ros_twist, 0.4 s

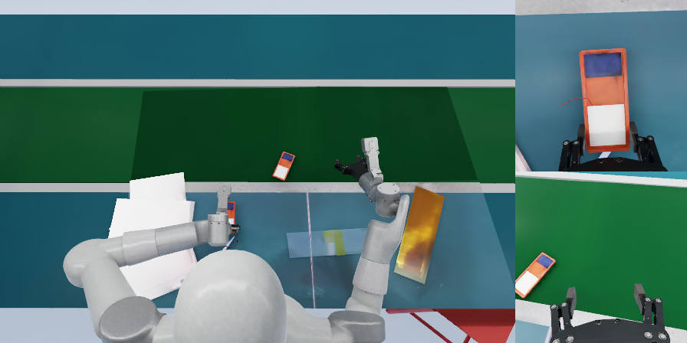R 561 -327 189, 78 22 -59, 25 -97 -2, 71. L 346 94 55, 28 0 -96, 5 -100 1, 52. Camera 37 -26 1227, 42 1 -91, 3 -100 0

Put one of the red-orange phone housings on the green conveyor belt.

right_twist: {linear: {x: 0.000, y: 0.000, z: 0.000}, angular: {x: 0.00, y: 0.00, z: 0.00}}
right_gripper: {position: 0.071}
left_twist: {linear: {x: 0.019, y: -0.149, z: -0.012}, angular: {x: 0.00, y: 0.01, z: 0.39}}
left_gripper: {position: 0.011}
